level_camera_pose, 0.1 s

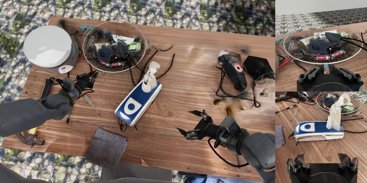R 185 755 185, -54 71 46, 65 0 76, 87. L -213 869 466, 38 49 79, 90 1 -44, 12. Camera 927, 0 93 38, 100 0 0
R546689296446571546565500576087 L447717367538549579590501456012

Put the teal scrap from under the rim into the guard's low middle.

L448716369539554575587505451000
